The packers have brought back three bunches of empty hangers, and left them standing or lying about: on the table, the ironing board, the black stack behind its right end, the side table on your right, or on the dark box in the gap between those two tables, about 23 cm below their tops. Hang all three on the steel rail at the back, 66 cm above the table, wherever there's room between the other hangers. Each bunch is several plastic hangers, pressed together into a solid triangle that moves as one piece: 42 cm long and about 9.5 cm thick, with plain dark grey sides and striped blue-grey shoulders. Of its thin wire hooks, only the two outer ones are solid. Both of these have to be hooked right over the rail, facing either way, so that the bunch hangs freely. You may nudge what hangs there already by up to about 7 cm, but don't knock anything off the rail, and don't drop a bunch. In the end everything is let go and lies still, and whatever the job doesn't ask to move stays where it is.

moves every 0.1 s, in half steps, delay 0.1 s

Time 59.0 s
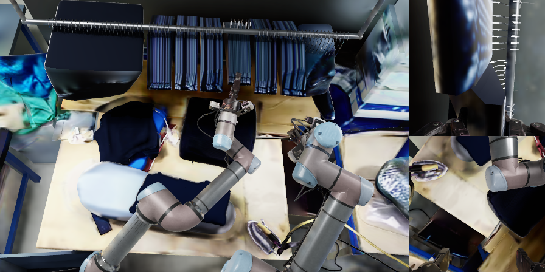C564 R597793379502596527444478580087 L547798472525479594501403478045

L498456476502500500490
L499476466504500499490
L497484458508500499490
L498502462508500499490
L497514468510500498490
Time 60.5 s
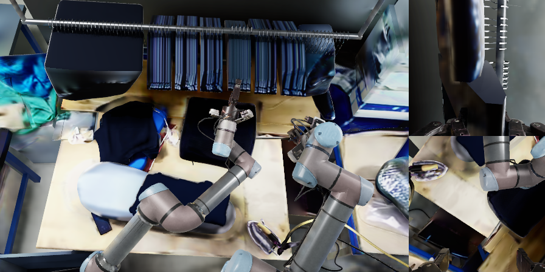C564 R597793379502596527444478580087 L547802465525466591500406465045

L499522508510500498490
L499514504506500499490
L498508502
hold
hold
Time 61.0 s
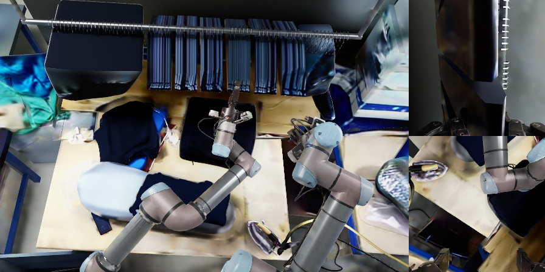C564 R597793379502596527444478580087 L547805466525463589500408462045

hold
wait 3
L500500500500500500540
L502500500500500500540
L502500500500500500540
L502500500500500500540
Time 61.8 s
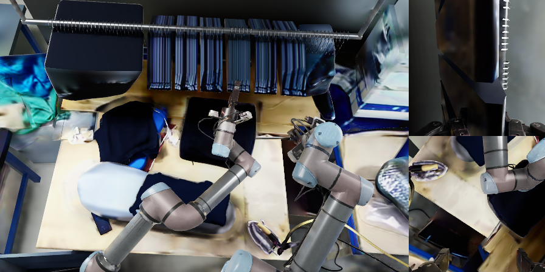C564 R597793379502596527444478580087 L547805466525462589500408461054

L502500500500500500540
L502502500500500502526
L500502500500500502510
L500502500
hold
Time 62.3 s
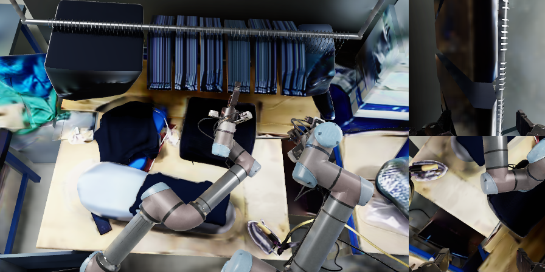C564 R597793379502596527444478580087 L547805466525462589500408461087

hold
hold
hold
hold
L498496500
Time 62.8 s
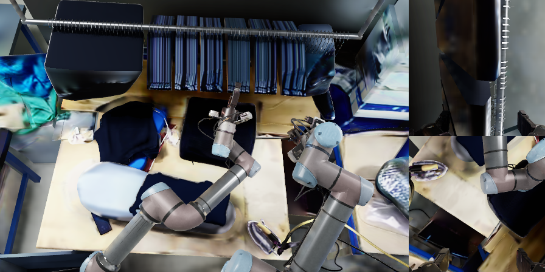C564 R597793379502596527444478580087 L547805466525462589501408461088

L498496500
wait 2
L495506479
L491514457
L484530424
L477542394
L472548375
L468554361
